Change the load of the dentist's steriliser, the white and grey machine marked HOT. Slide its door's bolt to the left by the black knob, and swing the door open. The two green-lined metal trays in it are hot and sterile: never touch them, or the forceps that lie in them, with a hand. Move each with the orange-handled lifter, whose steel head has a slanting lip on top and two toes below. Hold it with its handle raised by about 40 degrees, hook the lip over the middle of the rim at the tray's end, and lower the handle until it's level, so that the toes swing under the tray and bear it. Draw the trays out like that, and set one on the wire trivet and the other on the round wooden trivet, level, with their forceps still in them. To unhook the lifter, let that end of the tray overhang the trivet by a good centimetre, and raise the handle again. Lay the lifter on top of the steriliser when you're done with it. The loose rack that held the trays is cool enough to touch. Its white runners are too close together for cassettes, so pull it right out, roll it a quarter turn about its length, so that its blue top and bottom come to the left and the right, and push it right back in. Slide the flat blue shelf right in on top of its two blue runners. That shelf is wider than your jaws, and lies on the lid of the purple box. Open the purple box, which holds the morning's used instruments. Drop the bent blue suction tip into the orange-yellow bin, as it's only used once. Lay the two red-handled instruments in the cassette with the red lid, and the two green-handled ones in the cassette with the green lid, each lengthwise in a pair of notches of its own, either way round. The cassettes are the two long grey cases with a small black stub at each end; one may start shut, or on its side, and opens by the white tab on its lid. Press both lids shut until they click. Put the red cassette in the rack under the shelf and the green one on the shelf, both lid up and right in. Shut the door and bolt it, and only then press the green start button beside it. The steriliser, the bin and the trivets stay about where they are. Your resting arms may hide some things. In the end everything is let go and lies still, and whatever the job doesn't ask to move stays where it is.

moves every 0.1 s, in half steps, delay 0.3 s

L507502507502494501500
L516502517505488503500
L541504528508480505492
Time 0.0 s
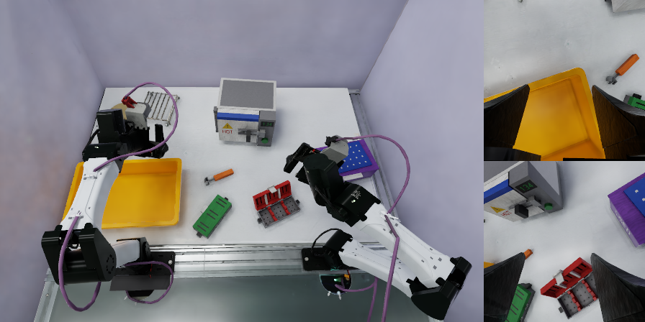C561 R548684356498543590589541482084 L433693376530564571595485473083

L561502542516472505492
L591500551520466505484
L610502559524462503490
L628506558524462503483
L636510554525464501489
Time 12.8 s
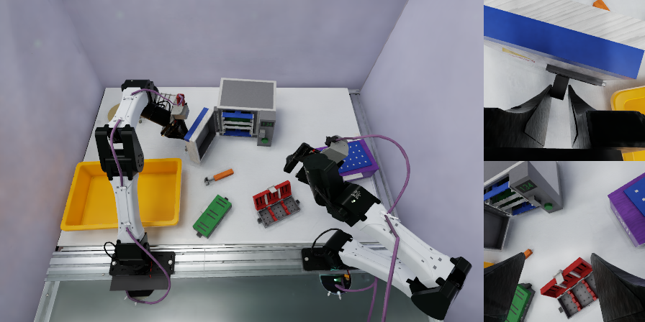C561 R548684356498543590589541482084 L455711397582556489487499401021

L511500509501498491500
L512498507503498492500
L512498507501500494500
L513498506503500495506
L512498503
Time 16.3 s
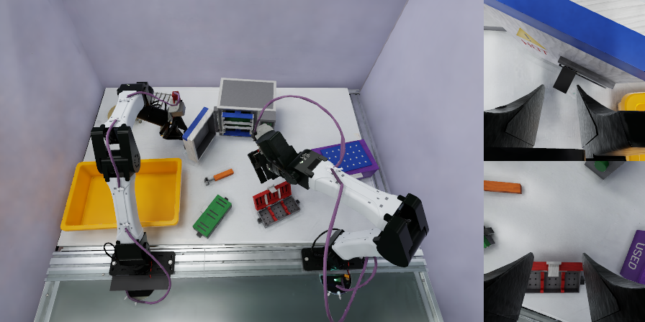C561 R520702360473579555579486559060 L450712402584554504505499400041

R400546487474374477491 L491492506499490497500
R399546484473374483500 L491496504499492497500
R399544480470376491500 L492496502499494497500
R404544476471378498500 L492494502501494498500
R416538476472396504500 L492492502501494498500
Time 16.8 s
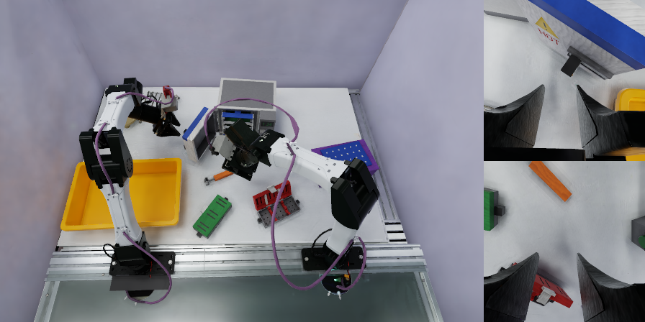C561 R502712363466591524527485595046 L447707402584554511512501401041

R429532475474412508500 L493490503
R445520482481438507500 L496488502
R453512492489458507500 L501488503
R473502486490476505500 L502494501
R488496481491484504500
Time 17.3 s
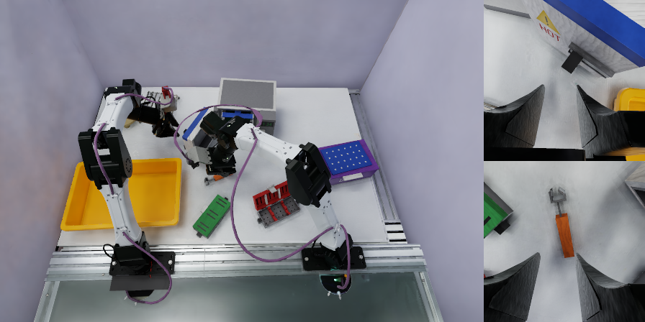C561 R484722366463593490469498595044 L446708402583554512515499401041

R497494475490490501500
R499492476492492502500
R498492477492494502500
R497492479492494502500
R497492479492494502500
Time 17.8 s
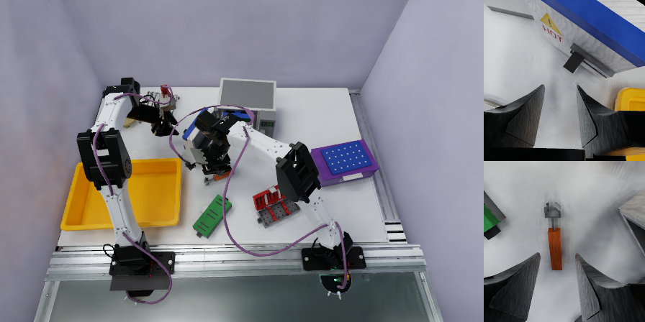C561 R480724367463592485458498591044 L446707402583554514516501401041

R497492486494496501500
R498498492
hold
hold
hold
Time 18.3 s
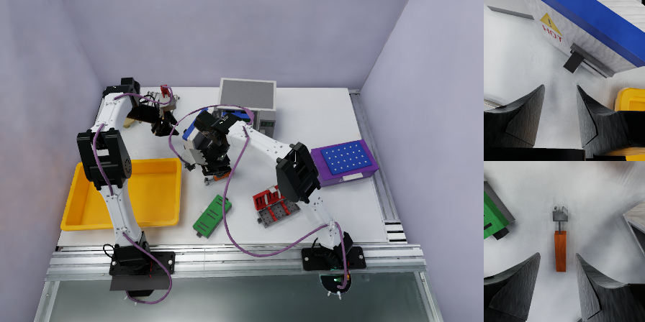C561 R479722365463591480455501589044 L446707402583554514516501401041

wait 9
R497506505502500501500
R496512507503500502500
R491526511504500505500
R490536513506500506500
R493550512504500505500
R491552511506500506500
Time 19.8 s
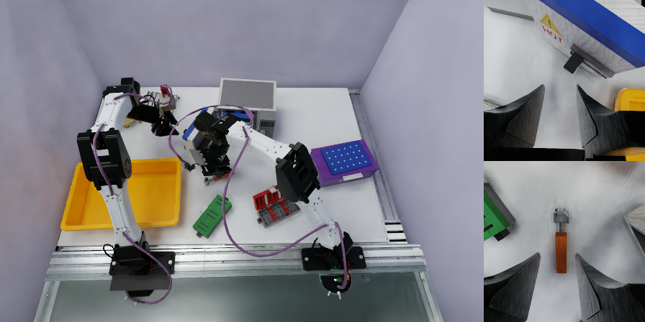C561 R479723365462591480455501589044 L446707402584553514516501401041

R494548510504500505500
R499546506
R502536504502500501500
R507532500498500499500
R507520500
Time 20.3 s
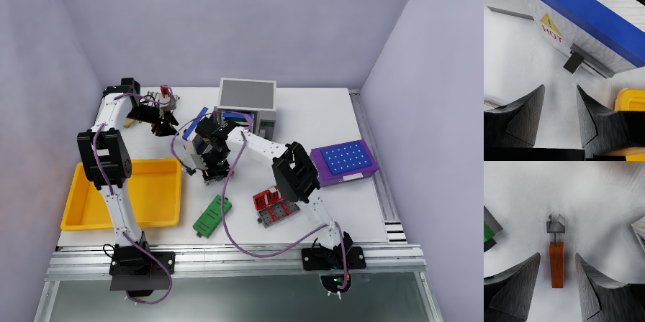C561 R478731366461590482455499589044 L446707402584553513516500401041

R504514500
R506512499
R506510499
R506508499
R506508499
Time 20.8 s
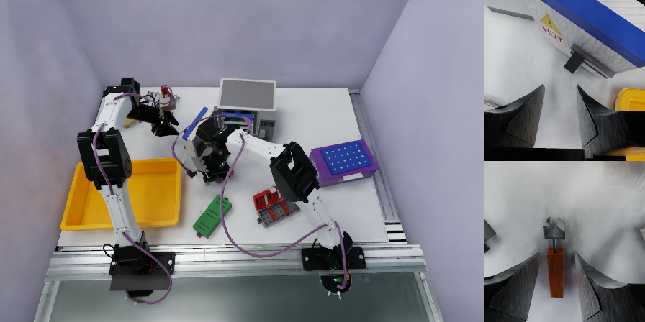C561 R478735365461590481455499589044 L446707403584553514516501401041

R504508498
R503504499
hold
hold
hold
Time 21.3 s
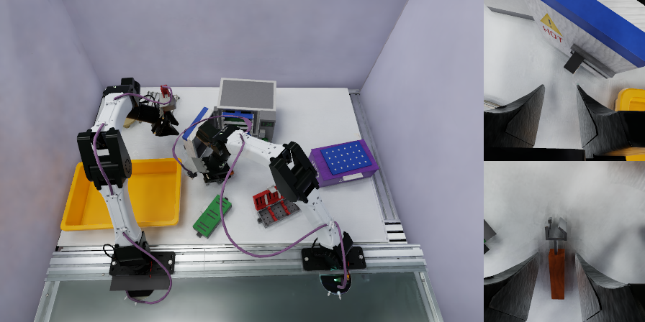C561 R479736365462590481455500589044 L446707403584553514515501401041

R500500500500500500460
R500500500500500500460
R501500498500500500470
R501500498500500500483
R501500498500500500483
R501500498500500500483
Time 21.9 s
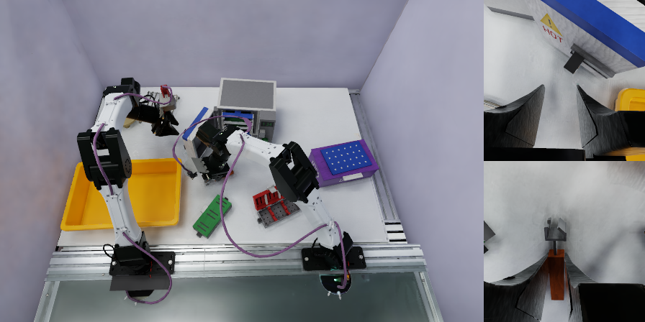C561 R478736365461590481455499589018 L446707403584553514515501401041

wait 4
R506484494498502496490
R511468490496502495490
R518440483491506492490
R523414479487510490490
R517392484483530489490
R507382493481552493490
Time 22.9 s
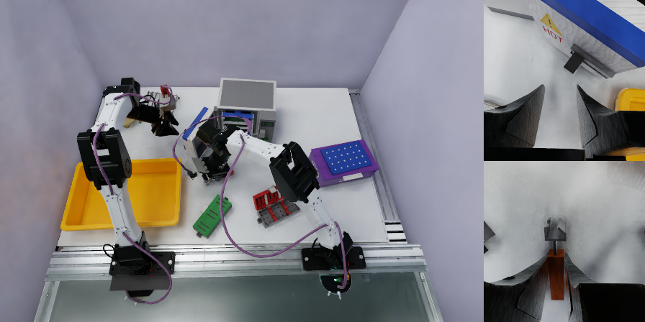C561 R479736365462590481455500589018 L446707403584553514515501401041

R515386488470580491490 L498482492497500501500
R529394480461602487490 L498466485494502501500
R543392480453616485490 L495436474499504509500
R546378484454624488490 L494418464504506517500
R550372484454626490490 L506404457526510537500
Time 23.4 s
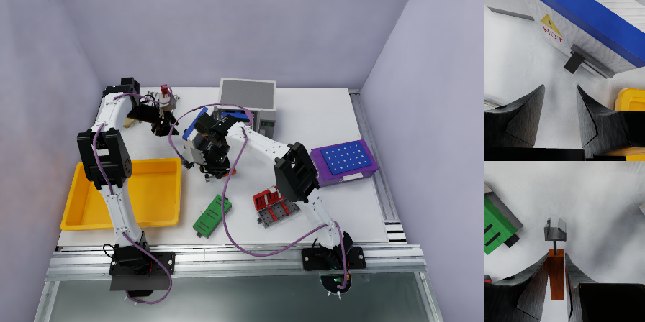C561 R481725362464591478475514596018 L446706403584553514515501401041

R552376481454626490490 L518386455549514558500
R560392476448624489490 L554372444571518572500
R561406477446624488490 L588376434581520578500
R564420481444624489490 L605416426579514577500
R565426486444622489490 L603448432577504573500
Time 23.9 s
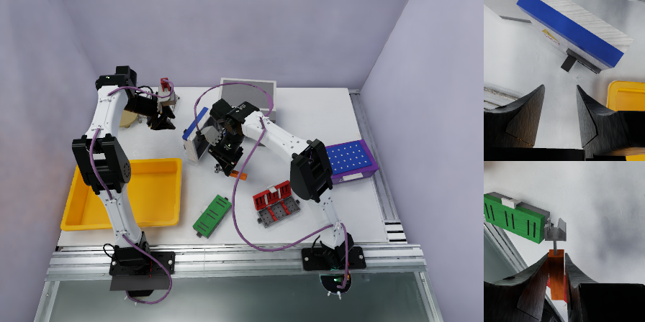C561 R491711360459589480543538582018 L447691398577562516509514401041

R560430495445622490490 L598480436573496569500
R556434504447622491490 L595488441573492564500
R551444513444622491490 L595486441577492562500
R547452522444620491490 L595478441582494561500
R541460537445618494490 L589470440585498560500
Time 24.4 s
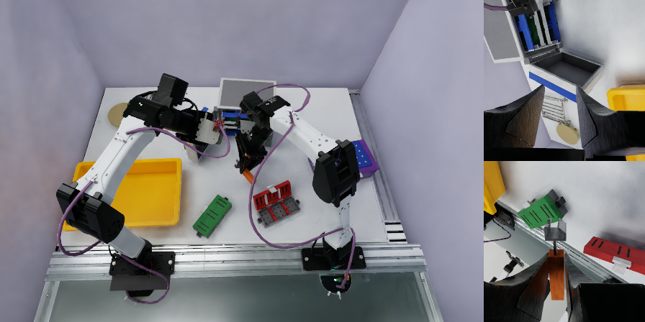C561 R506702357455588482588547510018 L479677373552579534468554423041

R534468547447616495490 L581464437588504559505
R525474551454604495490 L565474456575504549500
R517478553462590497490 L553486472561506542500
R509478543475564499490 L537494504545502523500
R506480532484544499490 L531494522532500508500
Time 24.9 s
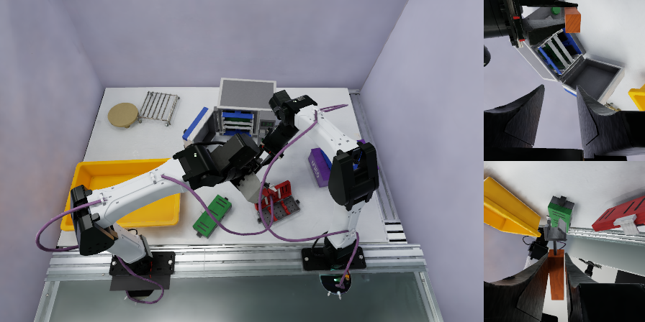C561 R516701363451586485572530437018 L505676351535575556433562459045

R503478521493526500490 L517494534525494501500
R502478513497516501490 L507504535519492500500
R501480510499512502490 L495506530515490502500
R502480508502508501490 L490502527515488502500
R502480508502508501490 L488496523514488500500
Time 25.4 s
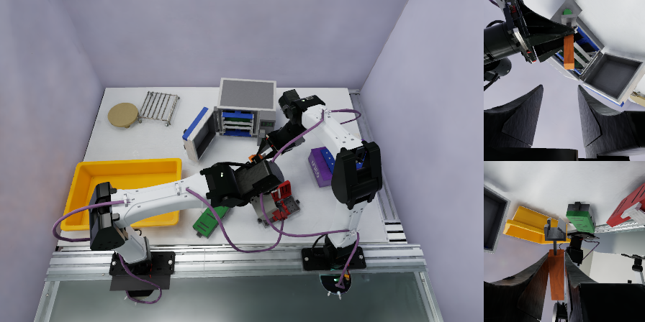C561 R517701367449585487554520418018 L512679350532571563425559471046

R502480508502506501490 L489494521514488500500
R503480507503506502490 L487494520514488500500
R501480506 L487494520514488500500
R500482504 L487494520513490501500
R498484503 L489492517512492500500
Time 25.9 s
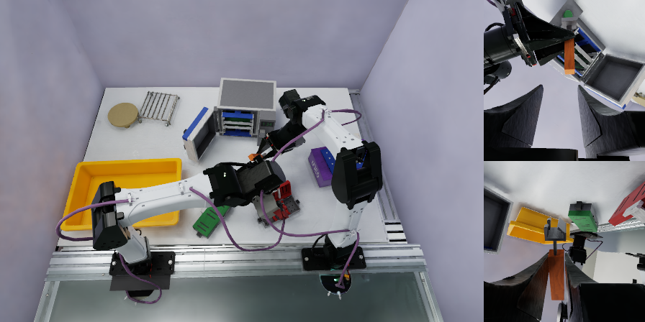C561 R517701368449585488552519417018 L513680351531571563424559471046

R499488502 L493492512507494500500
R499492502 L494494506
R499496502 L497496501
hold
hold
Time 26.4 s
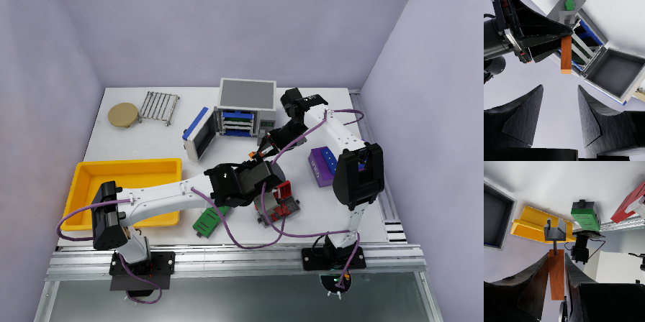C561 R518699368448585490550520416018 L511680353528567568426561472046

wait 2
L503504502
L507508507499502497500
L513518517
L519526526500504496500
L522538533
L526544535498506496500
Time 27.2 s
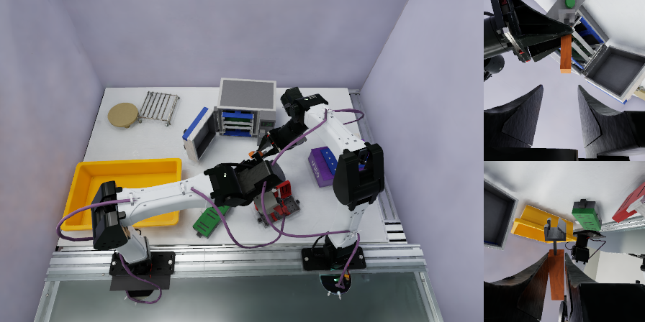C561 R517699369448585490550521416018 L511679355528566570426561472046

L526544530497506498500
L523540524497506498500
L519534514496506500500
L514530508496504500500
L512522503494504499500
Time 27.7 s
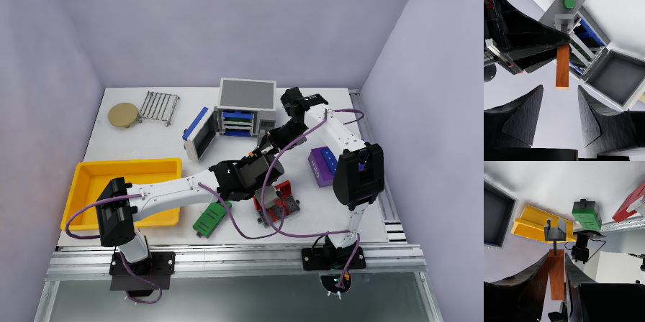C561 R517699369448585490550521416018 L512685361526566571426561471046

L512518500494504499500
L511514497494504499500
L509512496495506497500
L509510496497506498500
L509510496497504498500
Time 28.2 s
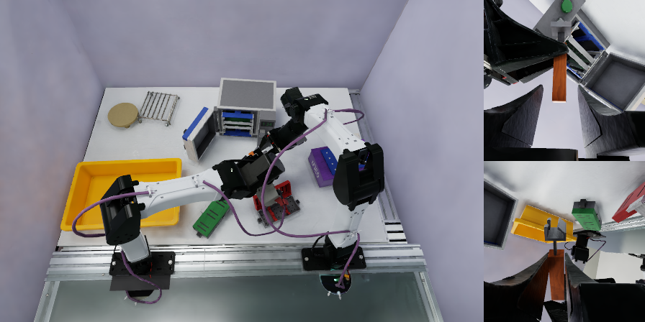C561 R517699369448585490550521416018 L512688363526566570426560471046

L509506496
L507504497
L506502499
L504502498
hold
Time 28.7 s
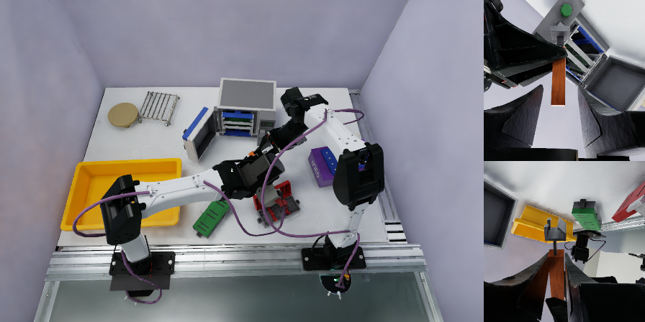C561 R517699369448585490550521416018 L513690363527567569426560471046

hold
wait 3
L500498500500500500460
L500498500500500500460
L500498500500500500467
L500498500500500500485
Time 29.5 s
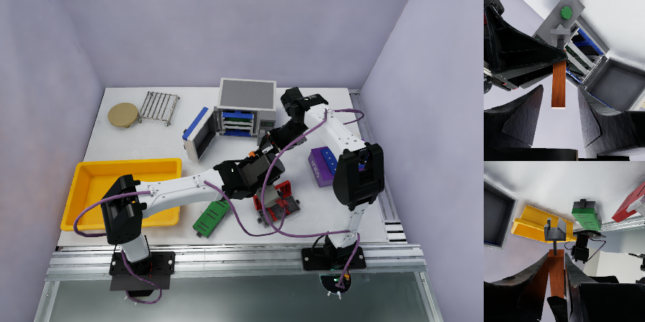C561 R517699369448585490550521416018 L514690363528567569426560471040

L500498500500500500485
L500498500500500500485
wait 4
R500500500500500500527
R500500500500500500527
R500500500500500500525
hold
hold
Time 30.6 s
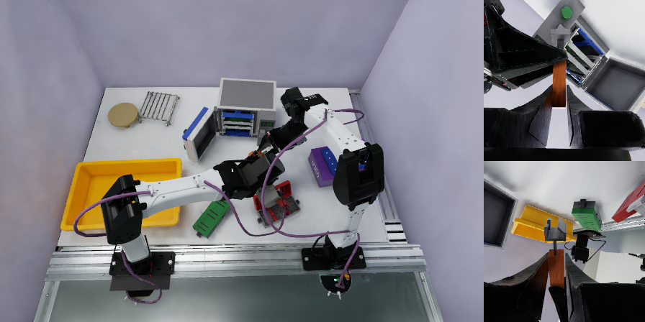C561 R517699369448585490550521416030 L514690363528567569426560471016

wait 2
R509490496497498498500
R517478492495498497500
R532462489495498497500
R547456489493500493500
R552462507506506490500
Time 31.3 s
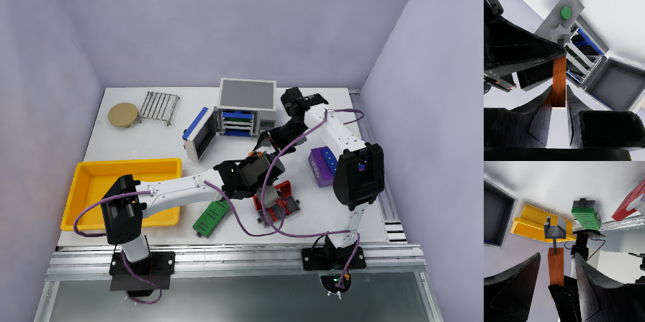C561 R518698368448585490551521416044 L514690363527567569425560471016

R554470524520512487500
R558488547543524477507 L496500502495492492490
R561498568561536470507 L492502505489482484490
R571500579574550468512 L481506512480462468490
R578498586582564471507 L472512518471446456490
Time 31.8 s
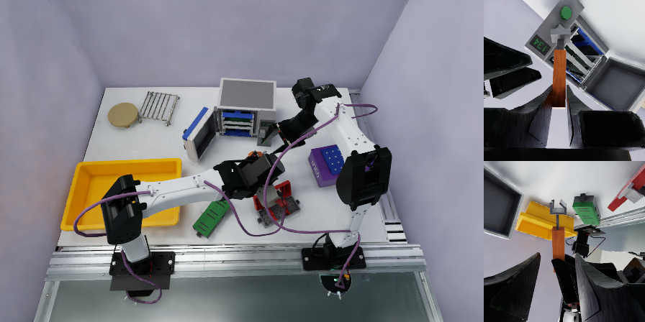C561 R525689371450586497548525416046 L514690363527567569425560471016

R574498574572562479506 L460516527464424445490
R570496562562558487500 L454520528459410437490
R552500542543544491500 L454520525459402430490
R540512523525532494500 L454520521458398427490
R525514520515522495500 L456518518460396428490
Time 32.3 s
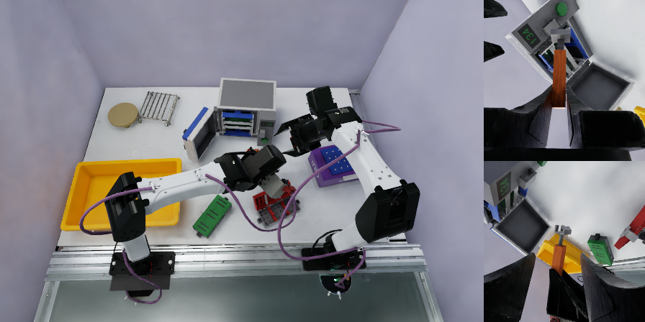C561 R535688375465586538535550421057 L511690366524570567449568447016

R518514520509516496500 L462514516463394427490
R513512525507514497500 L465512514464394428490
R512510522507512497500 L468514511464392428490
R512510522507512497500 L469510512466392430490
R512512519505510496500 L474508512468390431490
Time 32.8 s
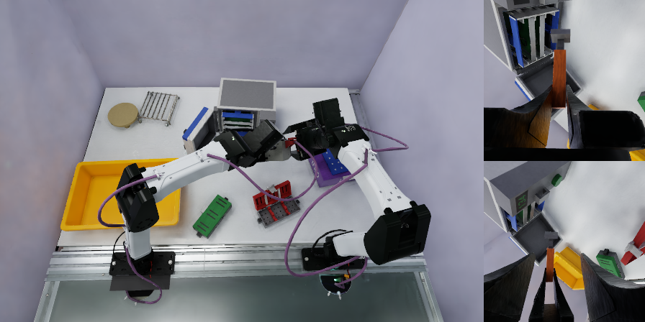C561 R540688375472581552527559424058 L505690373516575564518561423016

R511510516504510498500 L475506513470390434490
R507504511504506498500 L477504514472392435490
R505502508 L481502516476402443490
R502502504 L481502519479412450490
L488504528484432462490
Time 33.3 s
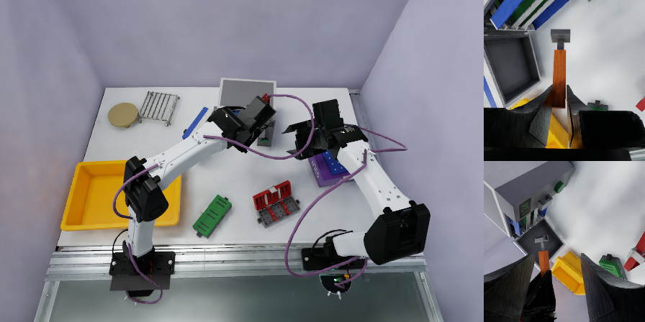C561 R541689377474580555525560424058 L501689378509580559580529448016

L491510534486450473490
L494524543489472484490
R499504497 L494534551491486492490
L495540546493492496490
L498536541495494497490
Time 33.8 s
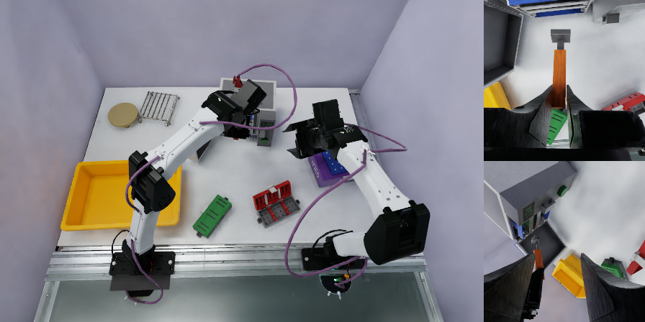C561 R541689378476579556524561425058 L499689386505583555599501488016

L496528526
L497518520499498497490
L497508512
L495506511
L495508508
